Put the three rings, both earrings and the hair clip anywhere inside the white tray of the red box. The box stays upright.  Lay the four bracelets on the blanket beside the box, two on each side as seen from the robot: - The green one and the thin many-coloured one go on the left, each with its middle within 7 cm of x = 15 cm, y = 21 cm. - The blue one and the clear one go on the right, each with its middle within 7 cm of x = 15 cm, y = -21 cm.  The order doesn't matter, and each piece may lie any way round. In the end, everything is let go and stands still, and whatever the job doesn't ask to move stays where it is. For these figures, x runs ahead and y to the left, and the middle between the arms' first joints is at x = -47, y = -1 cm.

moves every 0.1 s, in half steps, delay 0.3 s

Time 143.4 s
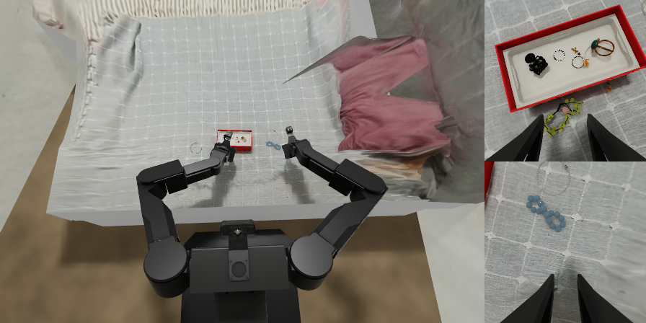C568 R556789378490594532595500530025e612716312 L484795383517580558594503467043e413735323

L528510497508498494492
L520510507510496494492
L518520505506498496495
L512520503504498496500
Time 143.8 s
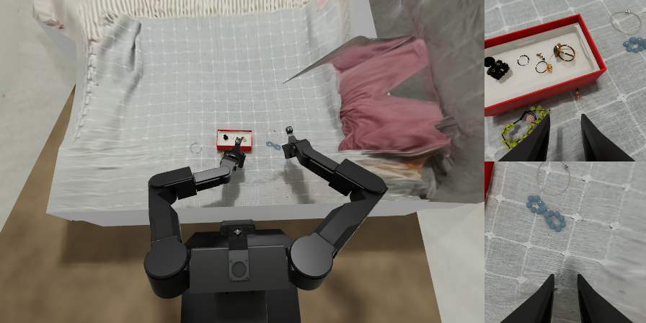C568 R556789378490594532595500530025e612716312 L496797380522572566594501467031e420744322

L506510508506498498500
L506508506506498498500
L510510502506498496500
L512512503
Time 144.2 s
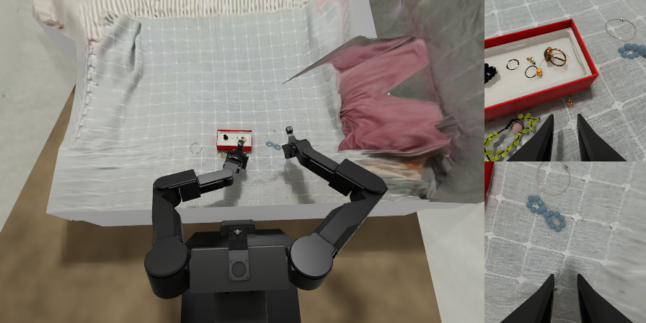C568 R556789378490594532595500530025e612716312 L499800381523568570595501468024e423748321

L508510502502498498500
L504500506
hold
L498498502
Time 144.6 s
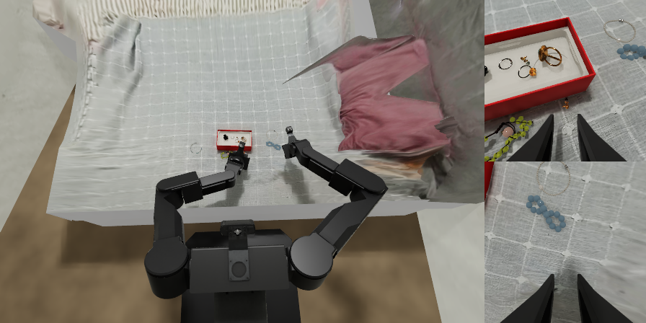C568 R556789378490594532595500530025e612716312 L501802381523565572595500469024e425751320

hold
hold
L498496502
L498496502
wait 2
L503504514
L507510522
L507514526
L503516514
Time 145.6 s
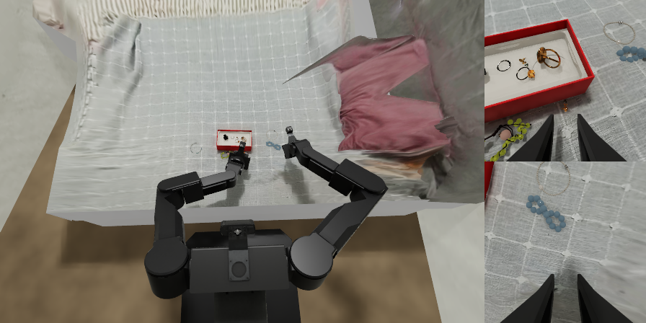C568 R556789378490594532595500530025e612716312 L502802382524564573595500469024e426751320

L500516508
L498520500
L500520498
L502516502
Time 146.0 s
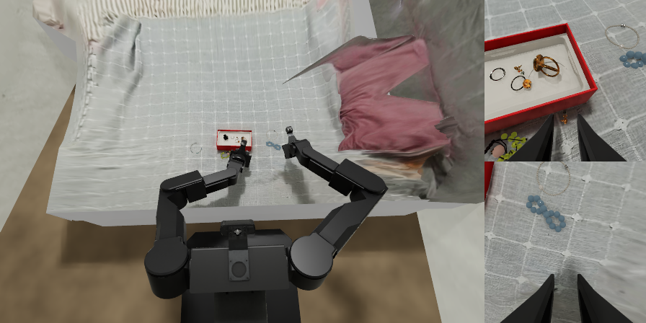C568 R556789378490594532595500530025e612716312 L503804385523563574595501469024e428752320

L502514510
L502508508
L500506504
hold
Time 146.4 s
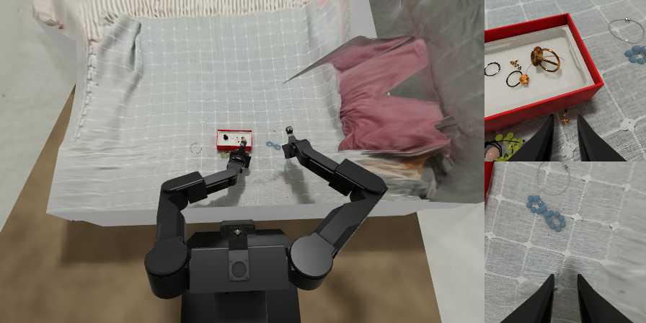C568 R556789378490594532595500530025e612716312 L503807386523564574595501469024e429753319

hold
hold
hold
hold
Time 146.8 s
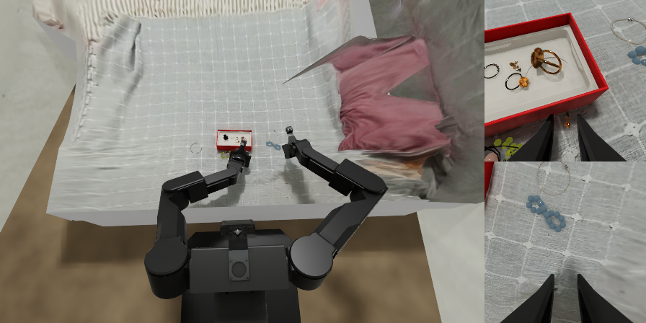C568 R556789378490594532595500530025e612716312 L502808387523564574595501470024e429753320

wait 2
L500506500
L500512500
L498512500
L496508500
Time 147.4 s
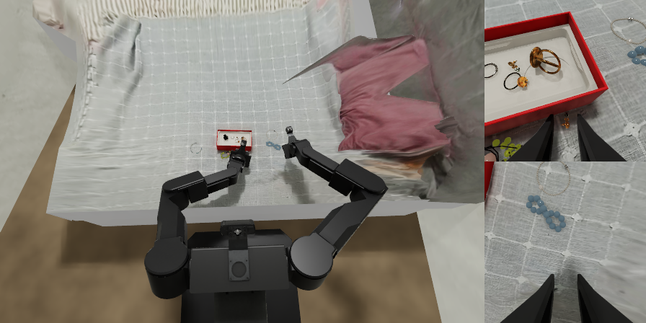C568 R556789378490594532595500530025e612716312 L503808387523564573595500470024e430753320

hold
hold
hold
L498502498
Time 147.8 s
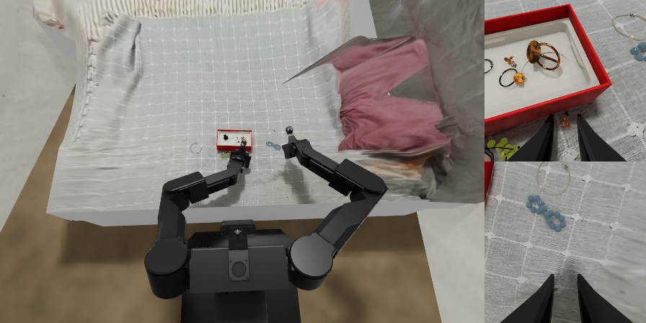C568 R556789378490594532595500530025e612716312 L503810386523564573595500470024e430754319

L498506498
L498506498500500500495
L498506498500500500495
L498502500500500500492
L498502500500500500492
L498502500500500500493
L498502500500500500495
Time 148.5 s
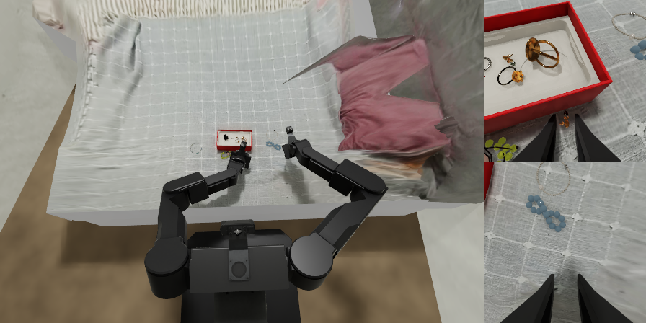C568 R556789378490594532595500530025e612716312 L503810386523564573595500470018e430754319

L498502498500500500495
L496502500500500502495
L496502500498500502495
L498500500500500500495
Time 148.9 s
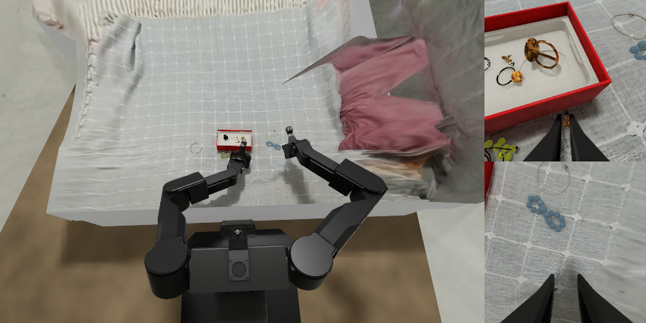C568 R556789378490594532595500530025e612716312 L503810386524563574595500469008e430754319

L498500500500500500506
hold
hold
hold
L496476494500500502509
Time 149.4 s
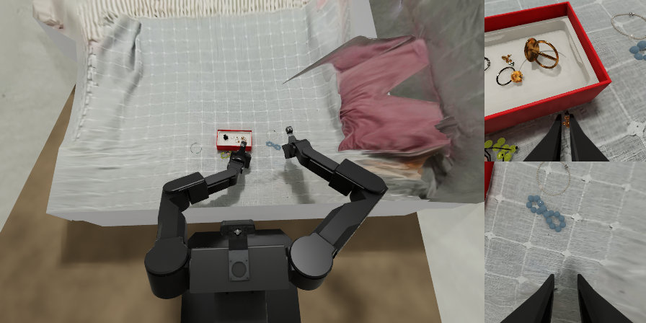C568 R556789378490594532595500530025e612716312 L503810386524563574595500469008e430754319

L497452488
L504422490490506504500
L502400504480512509500
L495382522479512511500
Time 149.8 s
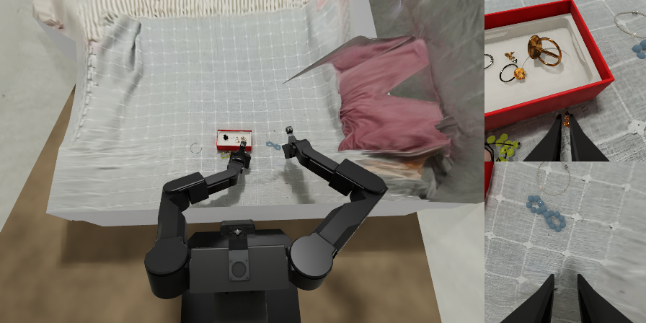C568 R556789378490594532595500530025e612716312 L503810385522565572596500471008e430753320

L487386523479512513500
L465432530477512513500
L444464548477510513500e477442513
L438492545485500511500e482472503
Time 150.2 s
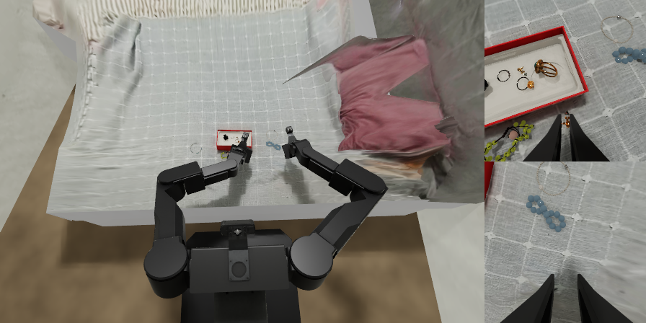C568 R556789378490594532595500530025e612716312 L503794384521579557594500465008e427740326

L434508553487494511500
L442520546481502511500
L444512552487500511500
L454514542489498512500
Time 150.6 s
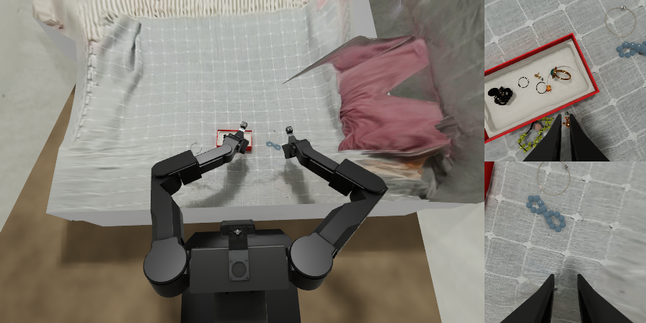C568 R556789378490594532595500530025e612716312 L497790388520589541590499457008e425730329

L473520527488502509500
L483518523490502508500
L479512523492500508500
L479506523494500508500
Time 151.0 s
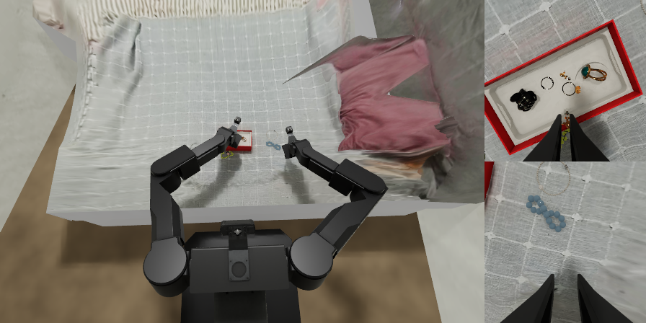C568 R556789378490594532595500530025e612716312 L489795394516594530589499455008e426727330

L485500519
L493498514
L498502508
L500506506
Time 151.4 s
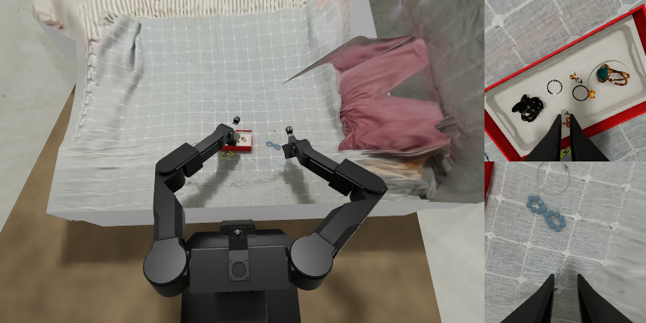C568 R556789378490594532595500530025e612716312 L486799396513597523589499454008e430727331

L502508502
L502506502
L500508502
L500508500500500502514
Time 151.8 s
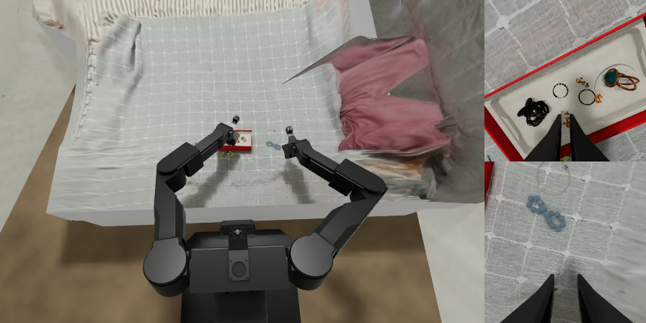C568 R556789378490594532595500530025e612716312 L485800398513597523589499454008e431727332

L500506498500500502511
L502504498500502502506
hold
hold
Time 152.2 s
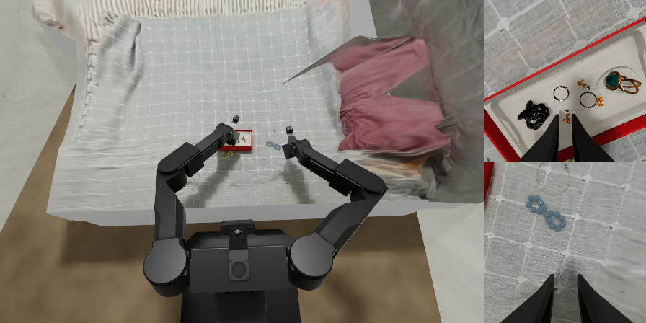C568 R556789378490594532595500530025e612716312 L485800398513596523589500454016e431727332

hold
hold
hold
hold
hold
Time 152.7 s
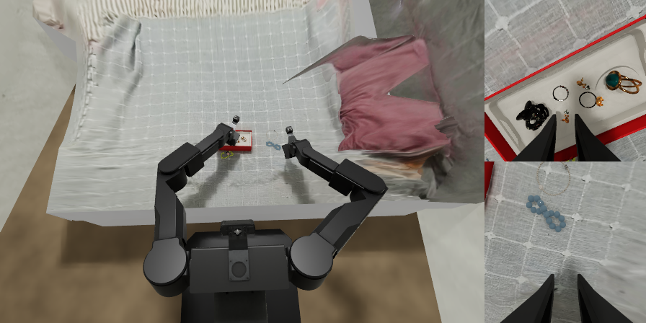C568 R556789378490594532595500530025e612716312 L485800398512596523589500454019e432727332

hold
L500476500
L500452500
L498442494502514500500
L492438492504530500500
L475454483502534502500
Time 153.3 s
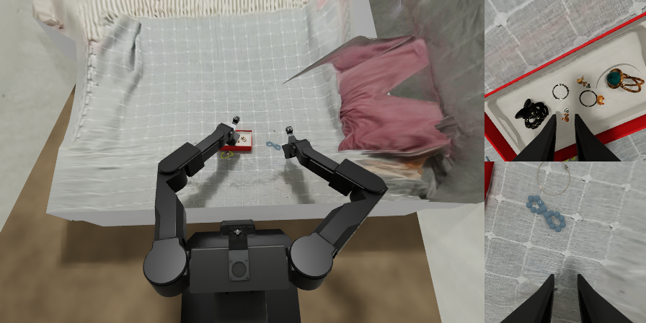C568 R556789378490594532595500530025e612716312 L485800397511597522589500454019e431726332

L471474471500532502500
L476484463500534502500
L478486463500534504500
L477490467502534504505
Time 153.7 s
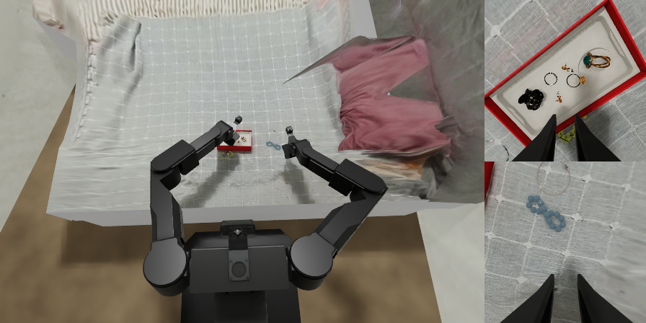C568 R556789378490594532595500530025e612716312 L485793393515597518578500438019e426722332

L477494469502534502505e462498488
L475504467500534502500e466504489
L479510469498532500500
L483524471498528502500
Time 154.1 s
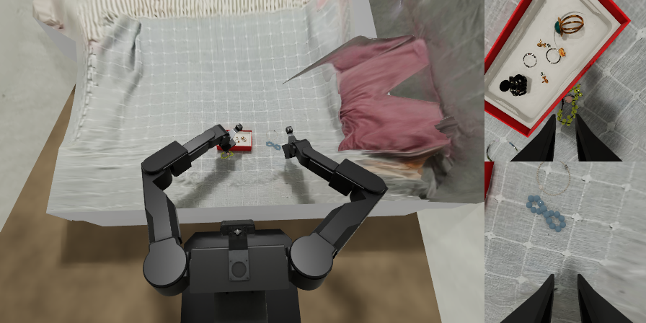C568 R556789378490594532595500530025e612716312 L482793385516598513560501420021e419720330

L483526479498524504500
L483526485498518504500
L482516497500508502500
L486512499500506502500
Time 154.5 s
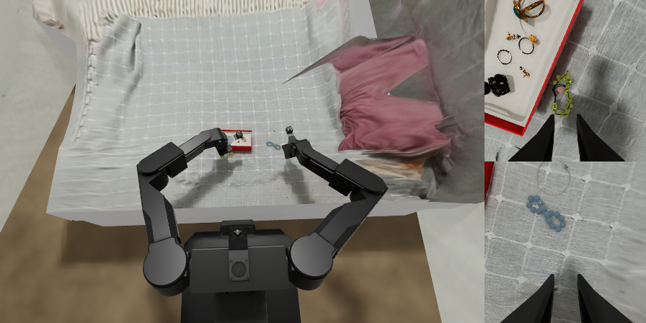C568 R556789378490594532595500530025e612716312 L481795380518598508539500408023e416720329

L488514499500510502500
L488518501500510502500
L492518502500508502500
L498516498500510502500
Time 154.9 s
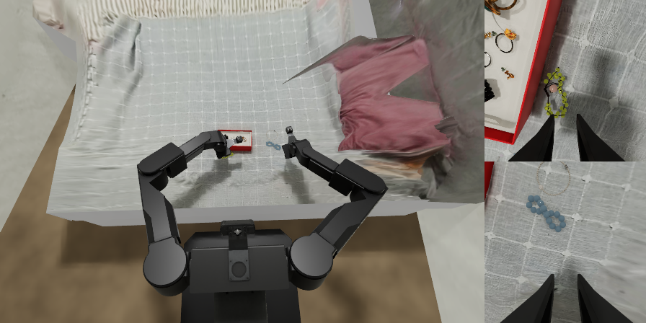C568 R556789378490594532595500530025e612716312 L479798378518598506530500405023e416721329

L500514498500510502500
L498508500
L498504502
hold
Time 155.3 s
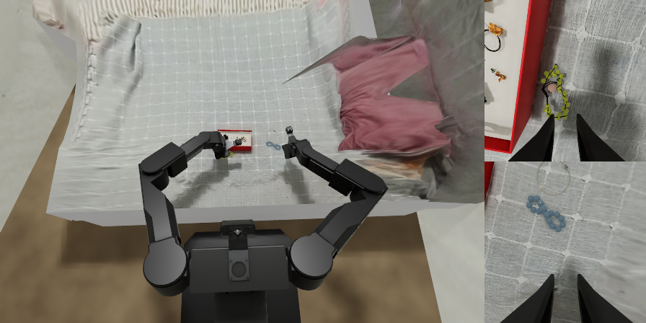C568 R556789378490594532595500530025e612716312 L478801378517598505522501403023e418721329

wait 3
L502516500
L504526502
L504530500
L502518500
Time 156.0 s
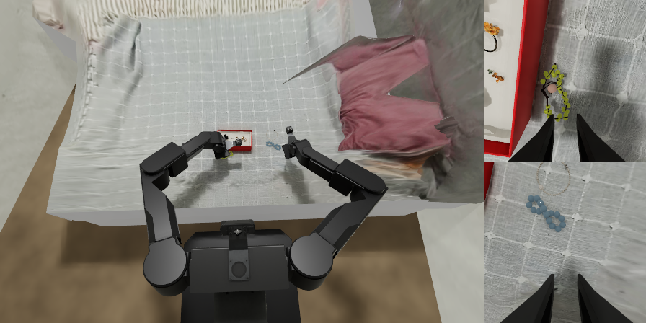C568 R556789378490594532595500530025e612716312 L478802378517598505521501402023e419722330

L498512502
L498512502
L500516500
L500520498
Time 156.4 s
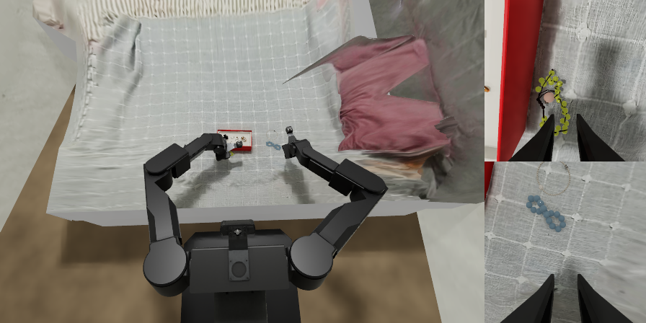C568 R556789378490594532595500530025e612716312 L479807378517598504521501402023e421724330

L498526496
L494530492
L493530488
L491528486494498504500
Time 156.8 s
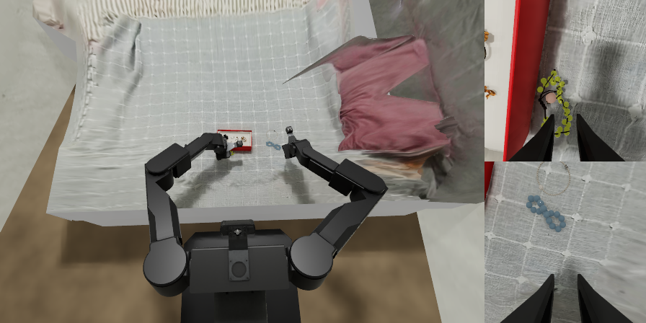C568 R556789378490594532595500530025e612716312 L479807380518598506521502402023e422724330

L491528484494498504500
L491528486
L491528484
L491528484
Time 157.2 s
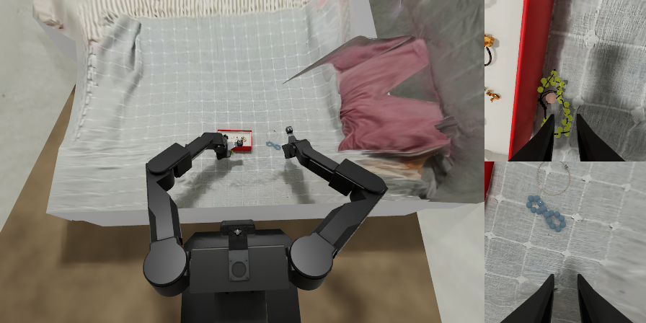C568 R556789378490594532595500530025e612716312 L480807380518598506521502402023e423724330

L489528483
L489528483
L489528483
L491528484
L491528484
L491528484
L489528483
L487534481
L485538477
L485544475
L483544473494500504500
L483544471494500504500
L483544471494500504500
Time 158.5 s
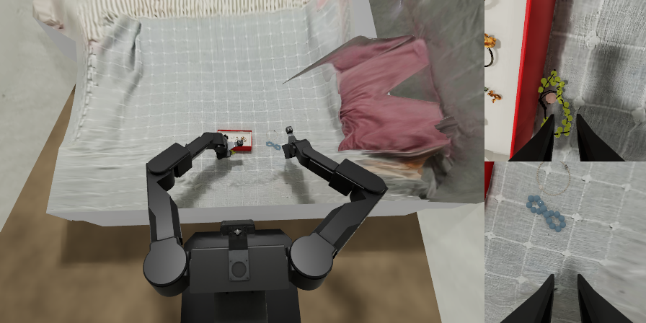C568 R556789378490594532595500530025e612716312 L480807381519598507521503402023e423724330

L485542469492500504500
L485544469492500504500
L485542469492498504500
L485542469492498504500
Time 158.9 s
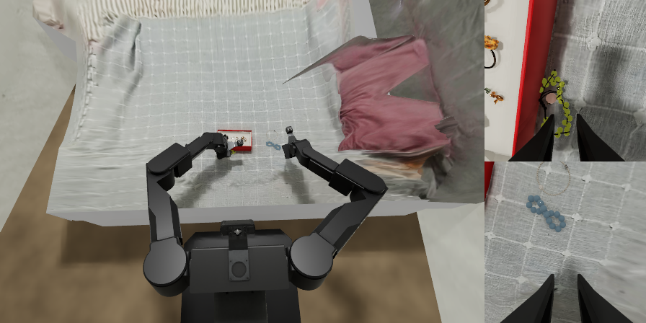C568 R556789378490594532595500530025e612716312 L480807381519598507521503402023e423724330

L485542469492500504500
L485542469492500504500
L485542469492500504500
L485542469492498504500
L485542469492498504500
L485542469492500504500
L485542469492500504500
L500500500500500500500
hold
L496502500
L494502500
L493506488
L491508476
L490508462
L486508457
L488508459
L491506470
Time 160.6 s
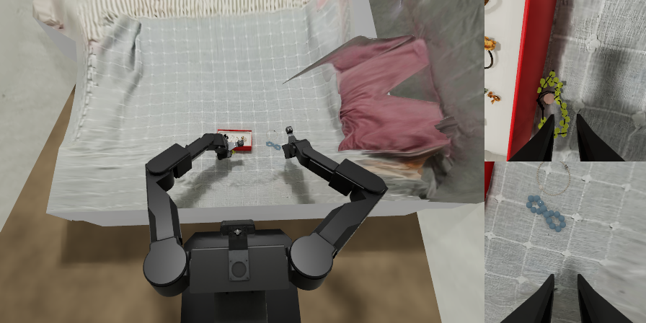C568 R556789378490594532595500530025e612716312 L480807380519598509522504403023e422724330

L491506472
L491504476
L489502475
L489500477
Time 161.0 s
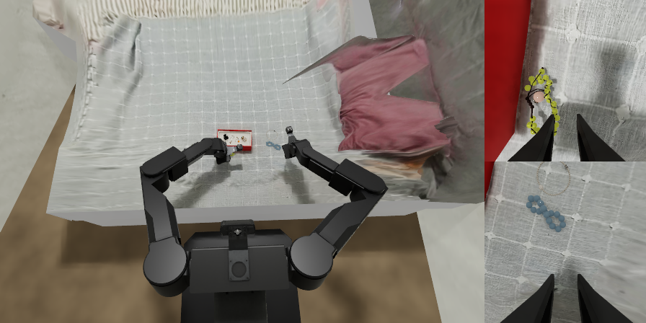C568 R556789378490594532595500530025e612716312 L480808375519598508522504402023e417725328

L491498480
L491498484
L492498490
L492498494
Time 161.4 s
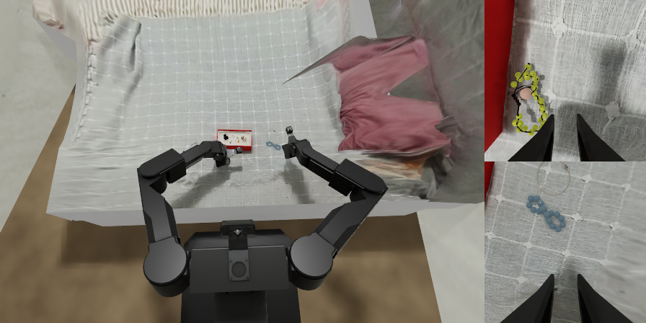C568 R556789378490594532595500530025e612716312 L479809371519598508522504402023e415726327

L492498496
L490498496
L490498496
L490498496
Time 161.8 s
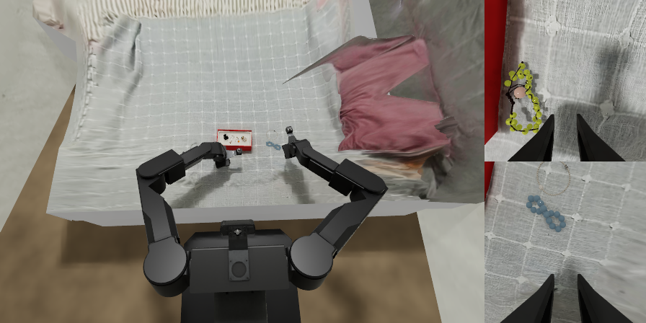C568 R556789378490594532595500530025e612716312 L479809370519598507521503402023e414726327

L492498496
L490498498
L492498498
L496498498
L496498498
L496498500
L496500498
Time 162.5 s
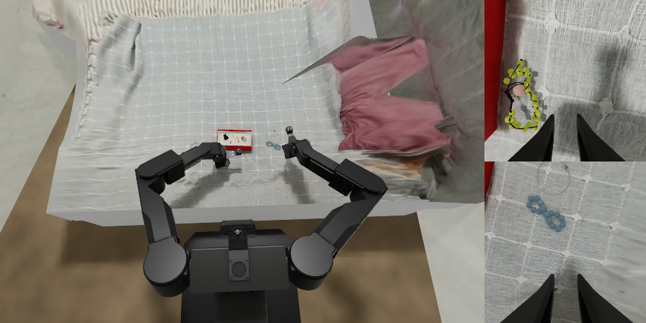C568 R556789378490594532595500530025e612716312 L478808370519598507521503402023e413726326

L496500498
L496498498
L496498500
L496498500
L496498500
L496498500
L496474500
L496450500
L500448502504484494500
L505450514510468492500
L508462504508466490500
L512468501506468490500
L514478497504466490500
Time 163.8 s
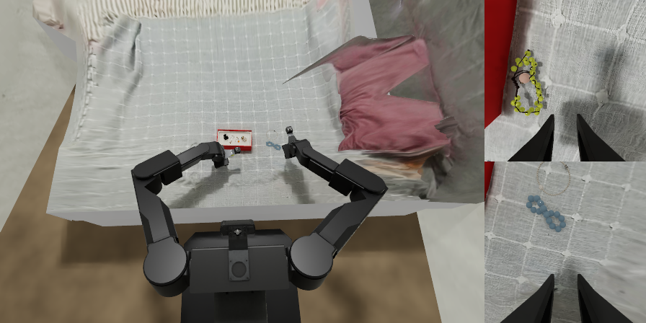C568 R556789378490594532595500530025e612716312 L477804370517598510530505405023e410725325

L512480501504466490500e489530483
L512482505504466490522e493532486
L512484511506464490522
L511488515506466492540
